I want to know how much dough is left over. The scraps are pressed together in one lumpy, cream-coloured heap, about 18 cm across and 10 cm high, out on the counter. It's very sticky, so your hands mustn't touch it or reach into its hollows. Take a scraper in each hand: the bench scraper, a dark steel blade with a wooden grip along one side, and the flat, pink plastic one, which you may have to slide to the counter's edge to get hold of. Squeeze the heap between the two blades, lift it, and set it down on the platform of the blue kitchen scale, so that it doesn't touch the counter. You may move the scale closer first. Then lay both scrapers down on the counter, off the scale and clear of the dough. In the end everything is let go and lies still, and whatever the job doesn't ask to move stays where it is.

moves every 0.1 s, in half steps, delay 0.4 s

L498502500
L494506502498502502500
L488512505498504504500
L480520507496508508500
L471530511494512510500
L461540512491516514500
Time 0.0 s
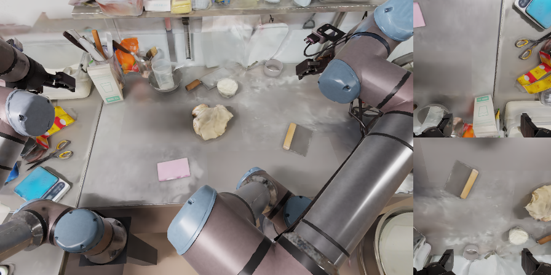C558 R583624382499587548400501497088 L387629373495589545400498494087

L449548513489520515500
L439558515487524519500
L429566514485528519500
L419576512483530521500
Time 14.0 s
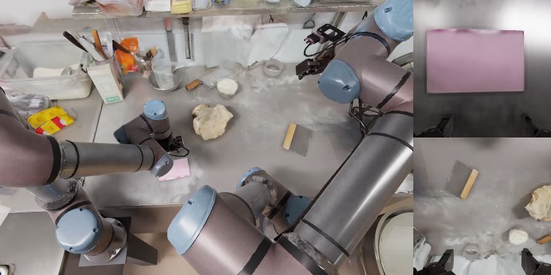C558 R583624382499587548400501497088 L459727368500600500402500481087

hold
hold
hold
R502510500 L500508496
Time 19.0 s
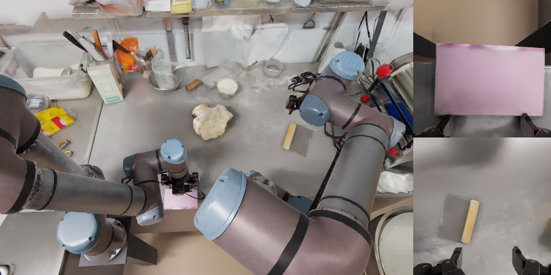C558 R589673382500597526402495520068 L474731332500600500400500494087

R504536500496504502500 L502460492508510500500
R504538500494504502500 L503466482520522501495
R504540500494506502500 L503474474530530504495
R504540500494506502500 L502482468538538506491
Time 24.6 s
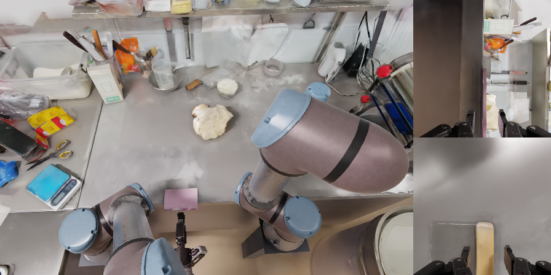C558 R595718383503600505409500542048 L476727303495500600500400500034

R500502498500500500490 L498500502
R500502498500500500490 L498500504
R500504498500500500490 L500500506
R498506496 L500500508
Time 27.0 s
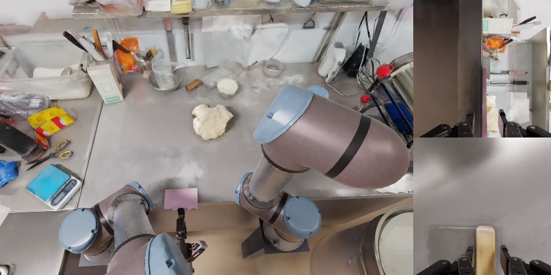C558 R594721382503600505409500542038 L476727307494499600500400499034

R500506498 L502500508
R500506498 L502500508
R500506498 L502500508
R500506498 L500500508
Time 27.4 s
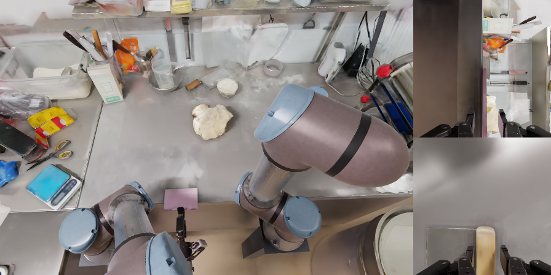C558 R594722382503600505409500542038 L476727308494499600500400499034

R500506500 L500500508
R500506500 L500498508
R500506500 L500498508
R500506500 L500500508
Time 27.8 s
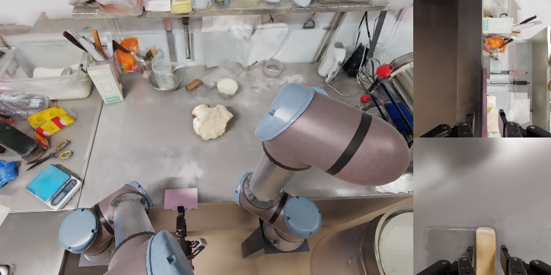C558 R594722382503600505409500542038 L476727309494499600500400499034

R500506500 L500500508
R500508498 L502500508
R500508498 L501500510
R500506498 L502500508
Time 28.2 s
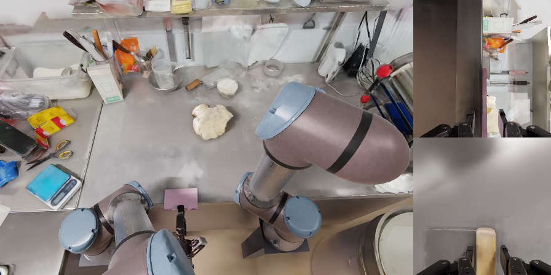C558 R594723382503600505409500542038 L475727310494499600500400499034

R500506500 L500500506
R500506500 L500500504
R500506500
R500506500
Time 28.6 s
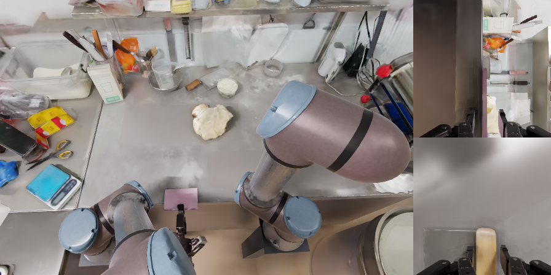C558 R594724382503600505409500542038 L475727311494499600500400499034

R500506500
R500508500
R500508500
R500508498
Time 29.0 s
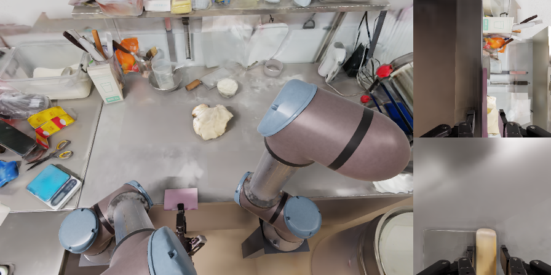C558 R594725382503600505409500542038 L475727312494499600500400499034

R500508498
R500506498
R500506500
R500506500
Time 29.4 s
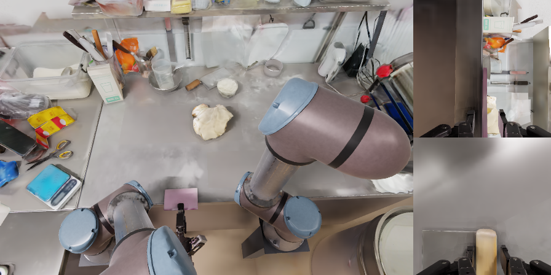C558 R594725382503600505409500542038 L475727312495500600500400500034

R500506500
R500508500
R500508500
R500508500
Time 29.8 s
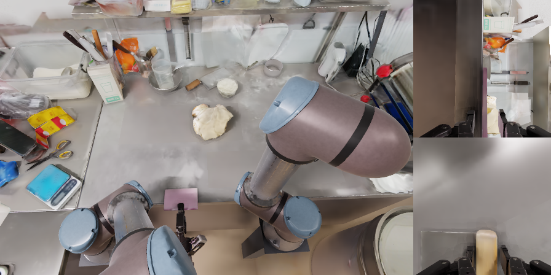C558 R594726382503600505409500542038 L475727312495500600500400500034

R500506498
R500500500
R500500500
R500498500
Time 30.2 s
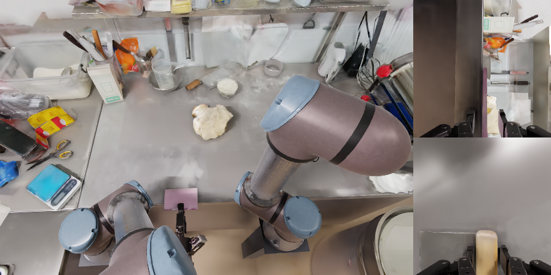C558 R595727382503600505409500542038 L475727312495500600500400500034

R500496500
hold
R500496500500500500463 L500500500500500500466
R500496500502500500463 L500500500500500500466
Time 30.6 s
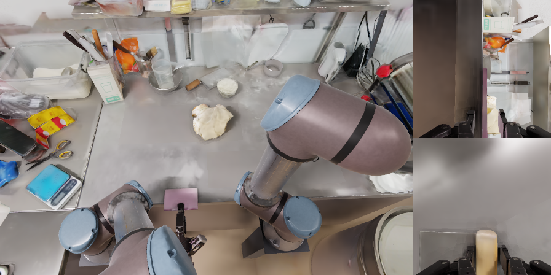C558 R595727382503600505409500542038 L475727312495500600500400500034

R500496500502500500463 L500500500500500500466
hold
R500500500500500500472 L500500500500500500474
R500500500500500500472 L500500500500500500490
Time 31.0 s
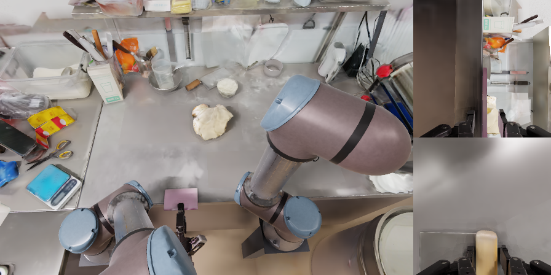C558 R595727382503600505409500542038 L475727312495500600500400500034

R500500500500500500472 L500500500500500500494
L500500500500500500494
R500492500 L500492500500500500494
R500486500 L500484500
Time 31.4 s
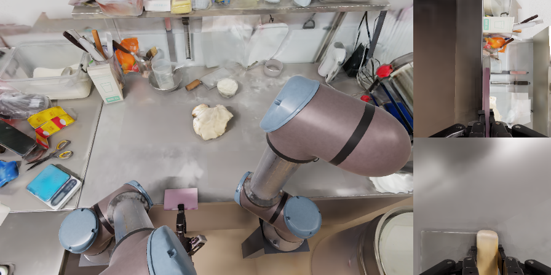C558 R595726382503600505409500542028 L475727312495500600500400500006

R490466507496496502490 L501466512496500492494
R479448515492492506490 L501448524491500486494
R471448521488488509490 L502448534487500479494
R465452522485486511490 L502454540485500477494
R463460522485484511490 L502464542485500477494
R461466522487484511490 L502470542485498477494
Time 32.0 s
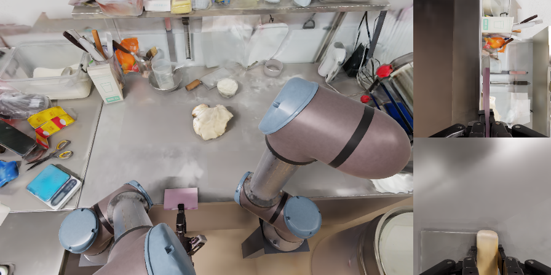C558 R594724383502600505409500541028 L476724312495500600499400500006

R461470522487484511490 L500474542485498475494
R469480516490488509490 L500480532489498481494
R469480516490488509490 L500482532489498481494
R469480516490488509490 L500482532489498481494
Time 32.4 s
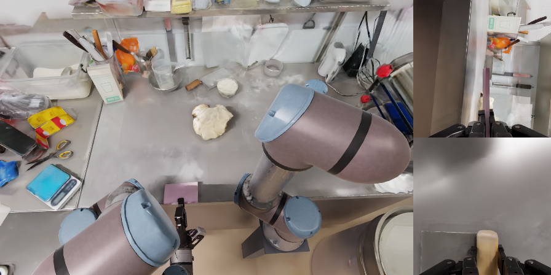C558 R590718385498600499407498536028 L476719317495507600490401506006

R467478518487486511490 L502480534487498479494
R465478520487486511490 L502478538487498477494
R463476522487486513490 L502478540485498477494
R471482517490488509490 L500482532489498481494
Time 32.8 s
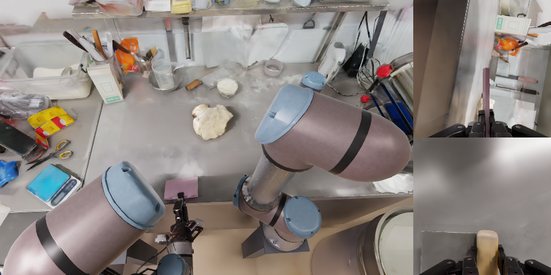C558 R586715387494600495405496531028 L476716321495512599481402511006

R469482516490488509490 L500482532489496481494
R469482518489488511490 L500482532489496481494
R467480520489488511490 L502480534487496479494
R465478520489486513490 L502478538487496477494
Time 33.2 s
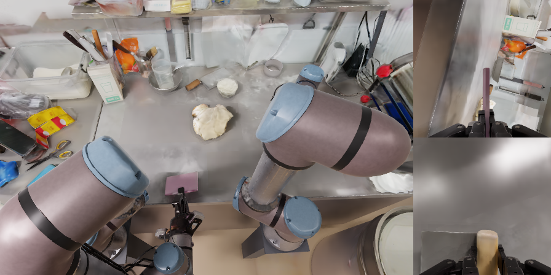C558 R582713390489599489404493526028 L476714325495518598473405516006

R463476522489486513490 L502478540485496477493
R471482517491488512490 L500482532489496481493
R469480516491488512490 L500482532489496481493
R469480516489488511490 L500482532489494481493
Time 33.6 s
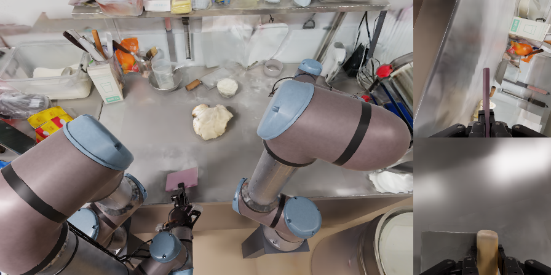C558 R579710392486598485403489522028 L476712329495523597465408520006

R467478518489488513490 L502480534487494481494
R463478520489486513490 L502478538485494479494
R463476522489486515490 L502478540485494477494
R469482516491490512490 L500482532489496483493
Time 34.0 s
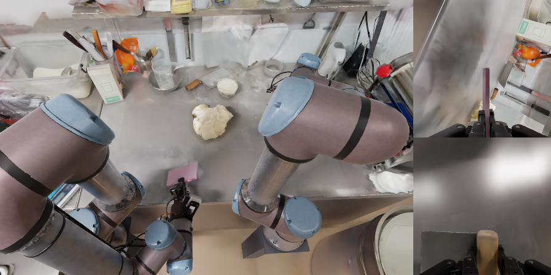C558 R575708394482596480403485517028 L477709333496528596458413524006

R469482516491490512490 L500482532489494483493
R469480516491490512490 L500482532489494483494
R467478518489488513490 L500480534487492481493
R465476520489486515490 L502478538487492479494
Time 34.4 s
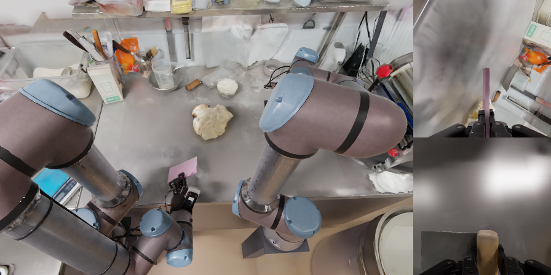C558 R571705397478594475403480513028 L477707337496534594450418528006

R463476522489486515490 L502476540485492477493
R471482517491488512490 L500482532489494481494
R471482517491490514490 L500482532489492483494
R469482516491490514490 L500482532489492483493
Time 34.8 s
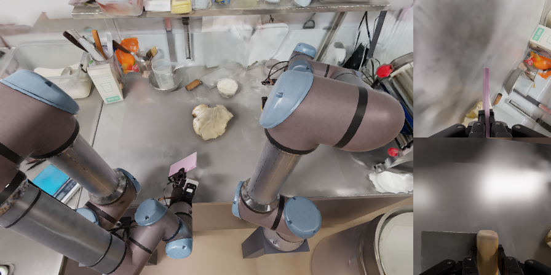C558 R568702399474592471403476510028 L477705341496539592444423530006

R467480518491488516490 L500480534487492481494
R463478520491488516490 L502478536487490479493
R463476522491486516490 L502476538485490479494
R471482517493490514490 L502480530489492483493
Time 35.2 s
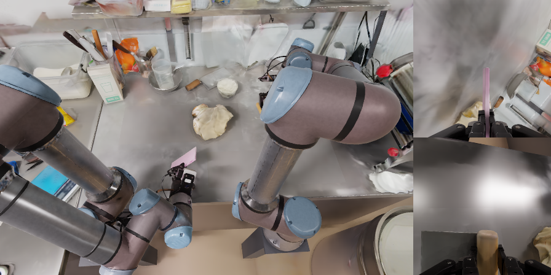C558 R564700401471589466405471506028 L477702345496544590437429532006

R469482518491488516490 L502482532487490481494
R469482518491488518490 L502482532485488479494
R465482520489486519490 L504482536483486475493
R467482520489486519490 L502484534483486477493
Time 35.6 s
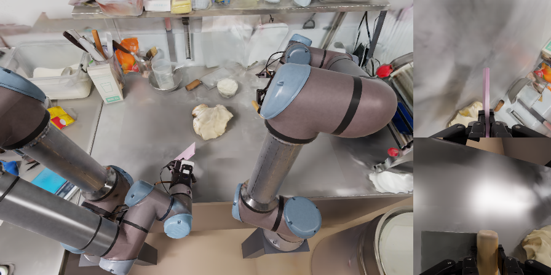C558 R560697403467586462406465502028 L477700350496550587430436533006

R467488522489484523490 L502490534479482471493
R467492522487482529490 L502496532474478465493
R467496524486480533490 L502500532470472460493
R465500524484478537490 L504504532466468456494
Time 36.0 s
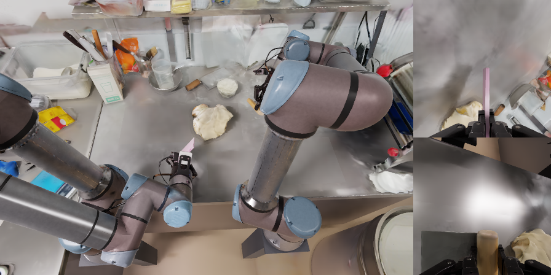C558 R557694405463582457409458499028 L477698353496555583424445533006

R465500524484478539490 L504506532464464456493
R465502526484478541490 L504506534462462456493
R465502526484478543490 L504508534462460458493
R465502526486478543490 L504506534462458460494
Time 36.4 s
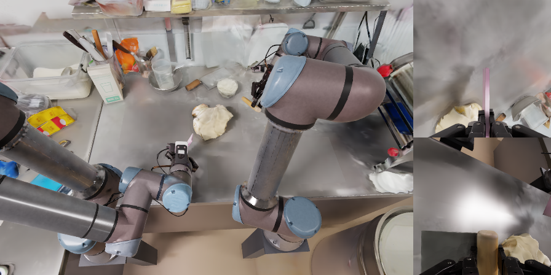C558 R553693408457575450415448495028 L477698357497564576414460531006

R465502526486480545490 L504506534462456462494
R465502526486482545490 L504506534462454462494
R465502526486482545490 L504508534462452464494
R467502526486484545490 L504508534462452466494
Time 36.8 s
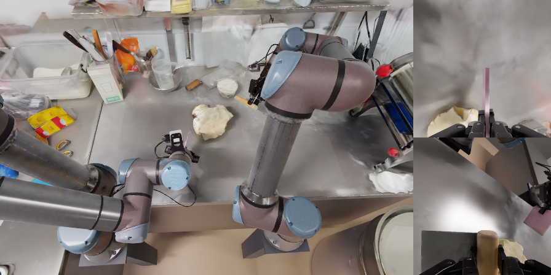C558 R549693411450563441426433491028 L478699361498576565404480520006

R467502526488484545490 L504508534461450470494
R467502526488486547490 L504508532461450472494
R465500526488488547490 L504506532461448474494
R465500526488488547490 L504506532461448476494
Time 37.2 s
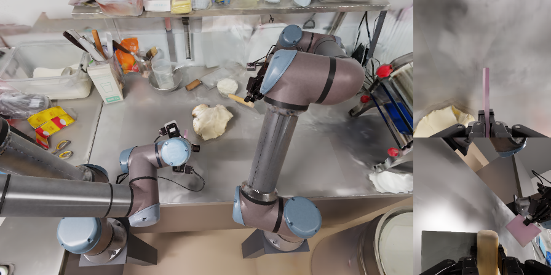C558 R545693415444550434441420490028 L478700365499586551400497503006

R465500526488490547490 L502506532461446478494
R467502526490490548490 L502506534461446480494
R473502521492494538490 L501506526471458485494
R475502519492494534490 L501506526477464485494
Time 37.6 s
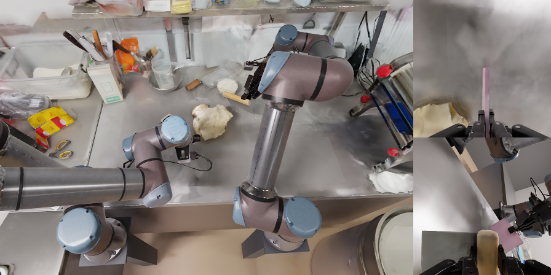C558 R541693418440535428458410491028 L478701369500593536402507482006

R475502519493496528490 L501506524481468485494
R475502519493496526490 L503506524485470485494
R481502515495498520490 L503504520489478487494
R481502513495498518490 L503502520493482486494
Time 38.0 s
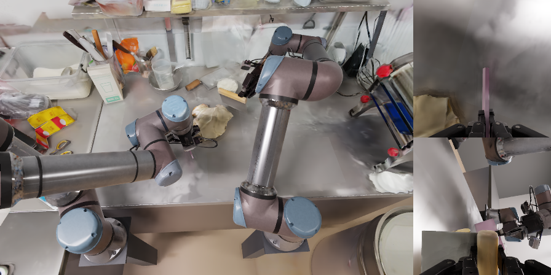C558 R538693421437521425475403494028 L479702372501597523408510461006

R481502513497498514490 L503502518497484484494
R481504513497498512490 L503502518499486484494
R481504513497498512490 L503502518501488484494
R483504511498500510490 L501504516501488484494
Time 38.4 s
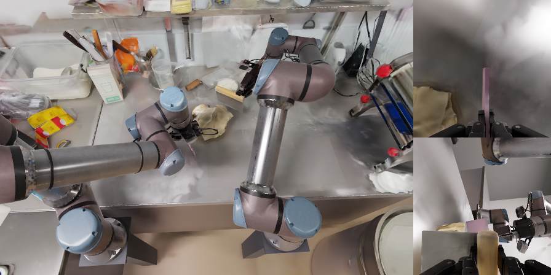C558 R536693423437513424485401496028 L479703375505598517414513451006

R483502511496500510490 L501504516503490484494
R488502509498500508490 L499504512501492488494
R488502507498500506490 L499504512503492488494
R490502507498498506490 L499504510502494490494
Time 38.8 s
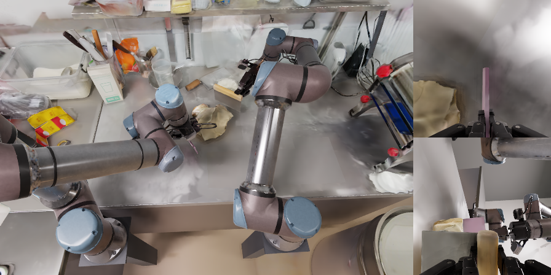C558 R534693424437510423490401496028 L479703377510598517418518446006

R490502507 L499504510502494490494
R490504505498498506490 L499504510502494490494
R490504505 L500504508502496490494
R490504505 L500504508500496492494
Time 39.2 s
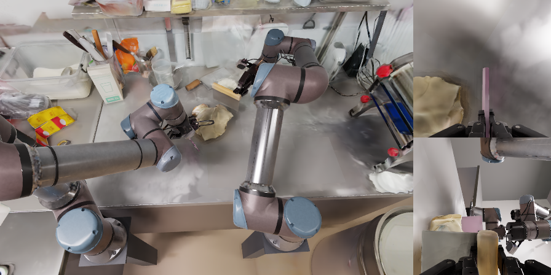C558 R532693426436507423493400497028 L480703379515597518421523443006

R490502505 L500502508500496492494
R490502505498500504490 L500502508500496492494
R492502506 L500502508502496492494
R492502506 L500502506502496492494
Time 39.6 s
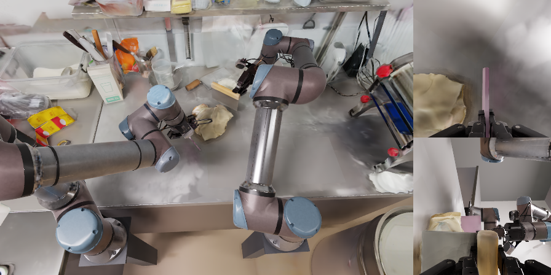C558 R531693426436505423495400497028 L480703380519596520423527442006

R492504504498500504490 L500502506502496492494
R492504504 L500504506502496492494
R492504504 L500504506502496492494
R492502506498500504490 L500504508500496492494
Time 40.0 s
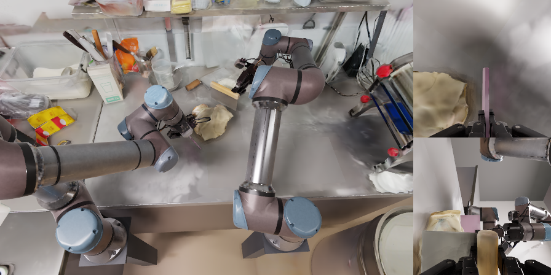C558 R531693427436504423496400498028 L480703381521596520425529441006

R492502504 L500502506500496494494
R494502504 L500502504
R494502502
R496502500
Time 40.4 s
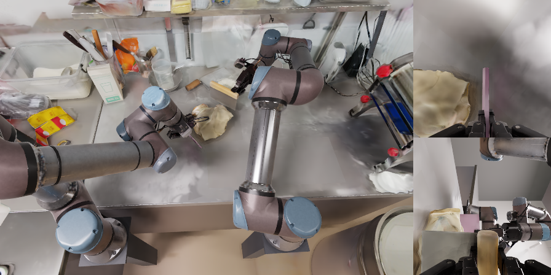C558 R530693428436503423497400498028 L480703382524595522427532440006

R496502500
R496502500
hold
hold
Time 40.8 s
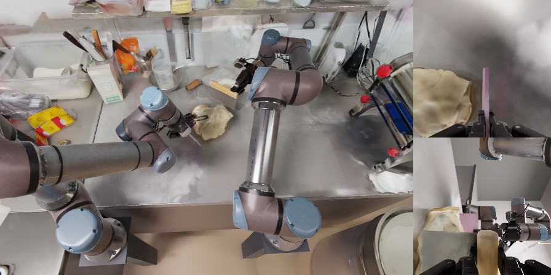C558 R529693428436503423498400498028 L480704382526594522428534439006

hold
hold
hold
hold
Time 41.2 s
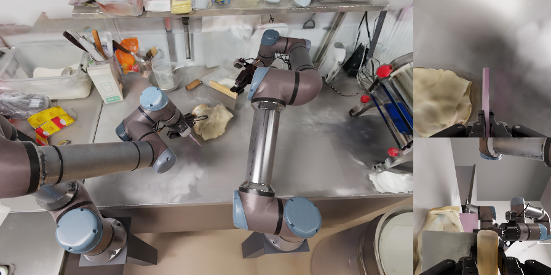C558 R529693428436502423498400499028 L480704382526594522428534439006

R494508496 L504508508
R488516491 L507516514
R485522489 L511520519
R481524487 L513522523
R481522487 L515522521
R481518489 L513522521
R483516489 L513520519
R486512491 L509514514
